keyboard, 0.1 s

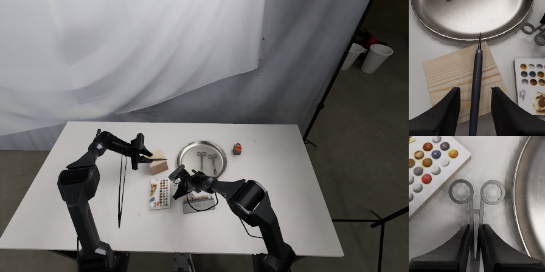R -100 924 442, -35 88 33, 68 0 73, 11. L -263 850 554, 66 75 11, 10 5 -99, 29. Camera 956, 0 78 63, 100 0 0

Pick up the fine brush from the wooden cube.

R> x11 L> d2 f2 x1
